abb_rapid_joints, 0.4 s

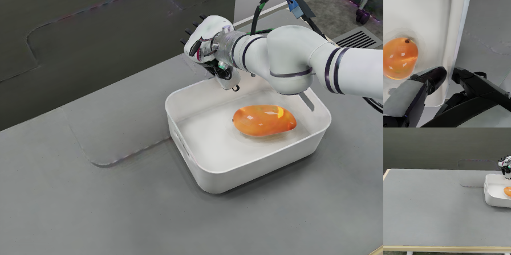R joints -97 33 158 -54 29 17 232, 581 174 79, 22 -37 -90, 87 50 0, 2, tips 31 58 149, 33 86 153, 11 69 89, -8 71 85, -27 74 81. Camera -98 271 764, 63 -3 -77, -5 -100 0
MoveAbsJ [-97.3,33.1,157.6,-54.3,28.6,17.5,232.2], vmax, fine, tool0;
g_MoveTo 2.1;
Set_thumb [30.9,57.9,148.9];
Set_index [32.8,86.4,153.4];
Set_middle [10.6,68.8,89.1];
Set_ring [-8.4,70.9,84.7];
Set_little [-27.3,74.1,81.2];

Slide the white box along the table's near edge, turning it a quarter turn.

MoveAbsJ [-96.3,29.6,158.4,-64.0,24.3,13.3,230.4], vmax, fine, tool0;
g_MoveTo 0.0;
Set_thumb [30.8,58.0,148.8];
Set_index [32.8,86.3,153.4];
